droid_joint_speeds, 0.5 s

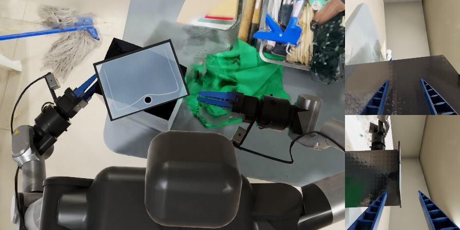R joints -48 -79 87 -105 155 52 26, 301 -70 319, 16 99 0, 0 0 100, 60. L joints 1 26 4 -62 -38 -69 -51, 376 242 173, 75 -66 6, -6 2 100, 59. Camera 47 0 1446, 17 1 -98, 4 -100 0

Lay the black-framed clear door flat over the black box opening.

[-0.04, -0.13, -0.01, -0.12, -0.01, -0.01, 0.05, 0.30, 0.00, 0.00, 0.00, 0.00, 0.00, 0.00, 0.00, 0.40]
